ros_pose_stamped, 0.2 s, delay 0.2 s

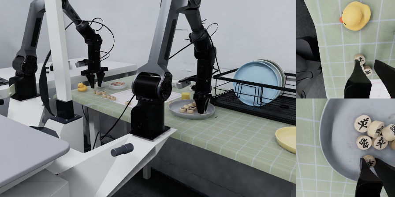R 344 -304 22, 1 0 -100, 100 4 1, 23. L 326 250 41, 1 1 -100, 98 -17 1, 34. Camera -567 -676 372, 79 54 -30, 57 -82 0
right_pose: {position: {x: 0.3438, y: -0.3043, z: 0.0221}, orientation: {x: 0.691, y: 0.723, z: 0.001, w: 0.003}}
right_gripper: {position: 0.0233}
left_pose: {position: {x: 0.3259, y: 0.2495, z: 0.0415}, orientation: {x: 0.766, y: 0.643, z: 0.007, w: 0.002}}
left_gripper: {position: 0.0337}

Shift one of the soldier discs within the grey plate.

right_pose: {position: {x: 0.3438, y: -0.3051, z: 0.0221}, orientation: {x: 0.692, y: 0.722, z: 0.001, w: 0.003}}
right_gripper: {position: 0.0162}
left_pose: {position: {x: 0.3176, y: 0.2490, z: 0.0282}, orientation: {x: 0.766, y: 0.643, z: -0.001, w: -0.002}}
left_gripper: {position: 0.0325}
